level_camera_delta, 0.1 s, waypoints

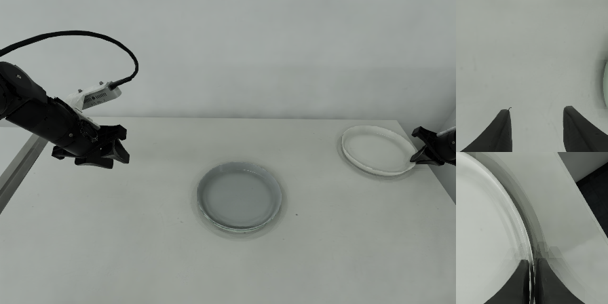R 481 494 492, -16 88 44, 80 38 -47, 2. L -211 398 385, 37 88 30, 92 -38 -2, 30. Camera 523, 1 70 72, 100 -2 0

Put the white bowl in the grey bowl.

R501478500501500499498 L500500500500500501501
